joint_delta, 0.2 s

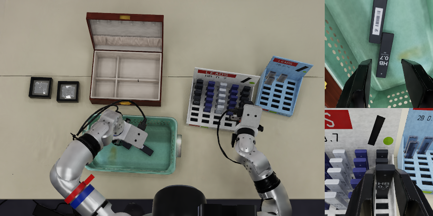R joints -28 -48 13 -18 70 36 -47, 378 -204 129, 92 -13 -36, -13 -99 0, 19. L joints -99 68 -103 -1 -23 9 -64, 279 160 76, -5 -12 -99, -91 40 0, 34. Camera 1 35 1367, 28 1 -96, 3 -100 0

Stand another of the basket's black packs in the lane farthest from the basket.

R510504509511483486516486 L516474470528587449520499
